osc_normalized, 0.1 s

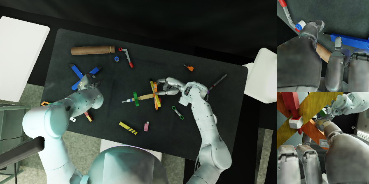R 451 -71 112, -54 82 -22, -68 -27 68, 24, tips -48 -80 197, -46 -112 198, -27 -79 96, -7 -82 91, 12 -87 82. L 468 260 61, 22 -33 -92, 23 93 -28, 39, tips -53 71 196, -52 119 196, -26 78 96, -7 82 92, 11 86 82. Camera 381 10 1287, 4 1 -100, 16 -99 0

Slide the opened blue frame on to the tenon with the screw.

[0.000, 0.000, 0.000, 0.000, 0.000, 0.000, 1.00, 0.000, 0.000, 0.000, 0.000, 0.000, 0.000, 0.000, 0.000, 0.000, 0.000, 0.000, 0.000, 0.000, 0.000, 0.000, 0.029, 0.092, -0.036, 0.133, -0.007, -0.202, 0.12, 0.000, 0.000, 0.000, 0.000, 0.000, 0.000, 0.000, 0.000, 0.000, 0.000, 0.000, 0.000, 0.000, 0.000, 0.000]
